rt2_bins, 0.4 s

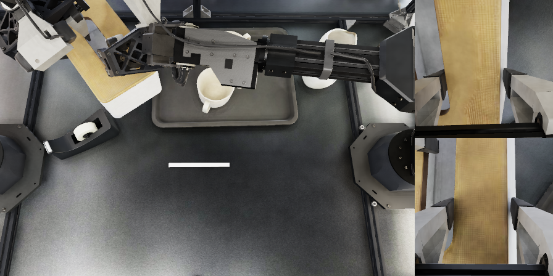R 197 136 206, 45 57 -69, 57 -78 -26, 49. L 202 238 202, 12 -20 -97, -56 80 -23, 49. Camera -127 -1 691, 28 -3 -96, -1 -100 2

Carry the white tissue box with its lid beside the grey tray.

0 149 131 119 128 128 71 236 172 126 119 127 128 70 224
